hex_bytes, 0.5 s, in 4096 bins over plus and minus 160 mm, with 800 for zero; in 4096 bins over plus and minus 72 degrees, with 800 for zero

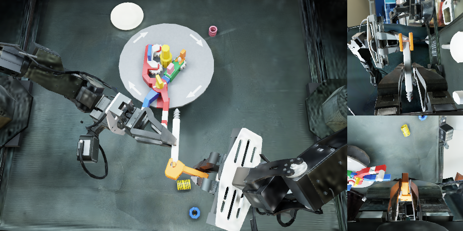R 40 535 74, -47 87 17, -33 0 -94, 10. L -5 534 133, 84 0 -54, 1 100 2, 13. Camera 776, 0 95 33, 100 0 0

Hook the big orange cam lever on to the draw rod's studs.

8018057FD800800800FFF89180A7937FE5F87F9FFF
